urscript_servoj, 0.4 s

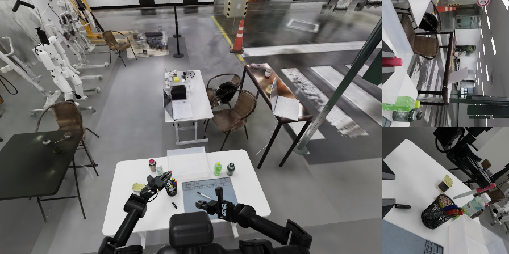R joints -20 -65 54 -124 -86 14 0, 359 -57 197, 40 82 -40, 58 -57 -59, 24. L joints -14 36 -26 -92 36 0 -23, 558 137 238, 70 -71 -5, -71 -70 0, 12. Camera -85 -9 1349, 70 -2 -71, -4 -100 -2
servoj([-0.3420, -1.1393, 0.9409, -2.1687, -1.5009, 0.2483, 0.0026]) # right
rq_move(197) # right
servoj([-0.2501, 0.6198, -0.4489, -1.5986, 0.6236, 0.0007, -0.4085]) # left
rq_move(226) # left

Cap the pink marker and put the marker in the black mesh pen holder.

servoj([-0.3401, -1.1393, 0.9409, -2.1690, -1.5009, 0.2483, 0.0026]) # right
rq_move(194) # right
servoj([-0.2537, 0.5192, -0.4588, -1.3503, 0.5416, -0.1799, -0.4992]) # left
rq_move(255) # left
